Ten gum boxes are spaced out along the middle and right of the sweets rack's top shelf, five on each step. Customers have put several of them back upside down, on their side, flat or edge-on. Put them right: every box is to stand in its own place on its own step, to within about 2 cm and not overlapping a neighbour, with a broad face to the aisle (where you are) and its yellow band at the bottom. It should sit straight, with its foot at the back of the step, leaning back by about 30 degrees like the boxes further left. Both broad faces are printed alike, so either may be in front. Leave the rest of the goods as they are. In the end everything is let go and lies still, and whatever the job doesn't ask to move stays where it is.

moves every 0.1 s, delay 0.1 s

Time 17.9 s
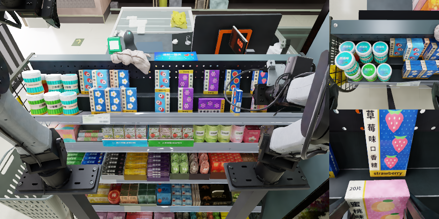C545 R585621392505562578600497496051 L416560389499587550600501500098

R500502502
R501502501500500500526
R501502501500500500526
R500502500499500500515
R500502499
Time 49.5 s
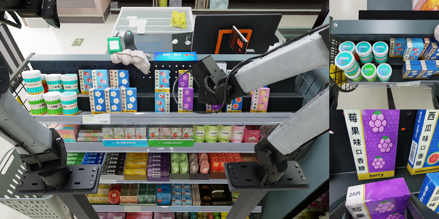C545 R543621393518562576598491484052 L416560389499587550600501500098

R498501501
R498501500
R498501500499499500525
R498501500499499500525
R498501500499499499516
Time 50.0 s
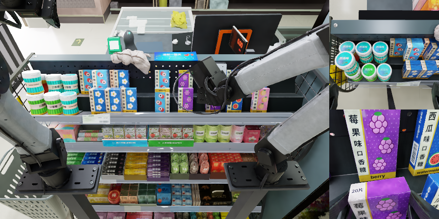C545 R543621393518561577598492484068 L416560389499587550600501500098

hold
hold
hold
R503495496498499498500
R506492491495499496500
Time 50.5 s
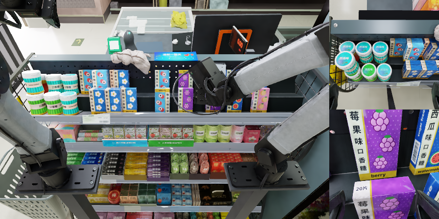C545 R542622393518561577598491484076 L416560389499587550600501500098

R504477489495498498500
R500462489496497500500
R485457498497494504500
R473462504497493506500
R456476512495491505500
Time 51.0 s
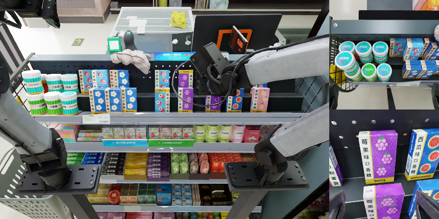C545 R540609393514562577599493488076 L416560389499587550600501500098

R444485517495490504500
R447498520495491503500
R455505521496493503500
R474509517498497503500
R484509514500499504500
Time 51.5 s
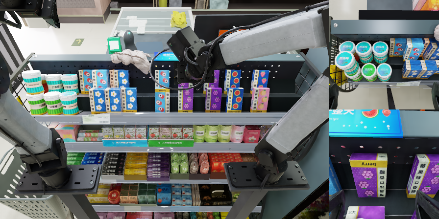C545 R521608401505567574600495499076 L416560389499587550600501500098

R491503509501499504500
R494498506501499504500
R496497504
R497498502
R498498502
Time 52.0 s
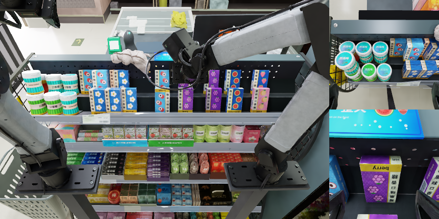C545 R519609402502566575600497500076 L416560389499587550600501500098

R498498502
R499498502
R499498502
R500498502
R500498502
